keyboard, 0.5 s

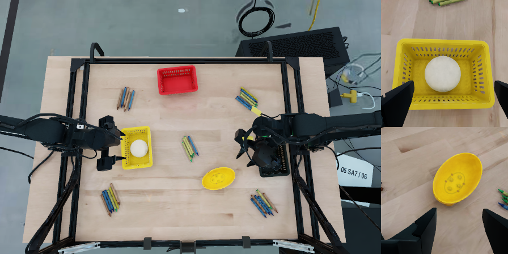R 193 846 65, -52 71 -48, -81 -23 55, 43. L -237 847 113, 56 83 -3, 11 -11 -99, 80. Camera 983, 1 98 21, 100 -1 0

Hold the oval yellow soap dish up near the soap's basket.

R> a3 f16 s15 q12 l5 x1 L> a6 f9 w2 i4 j9
